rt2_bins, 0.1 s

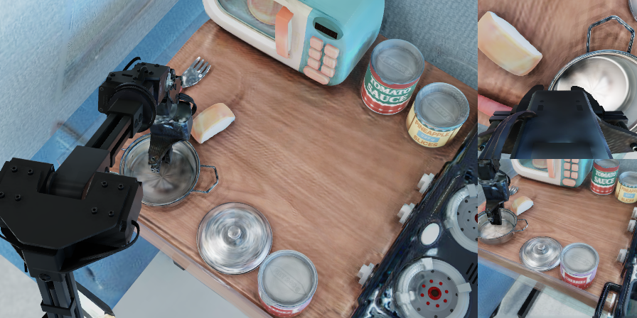R 276 155 17, -1 -1 -100, -87 -49 1, 26. Camera 37 -158 835, 31 25 -91, 63 -78 0

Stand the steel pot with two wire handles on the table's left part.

0 127 128 133 126 129 127 50
